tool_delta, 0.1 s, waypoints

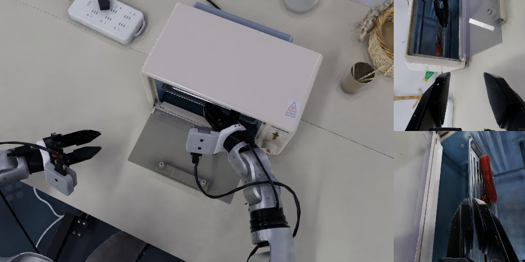R 22 736 303, -48 36 80, 19 -84 50, 4. L -201 724 224, 85 34 40, -17 90 -41, 40. Camera 822, 0 95 32, 100 0 0

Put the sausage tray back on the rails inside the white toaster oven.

R498502499499499499527 L501501500500500500499
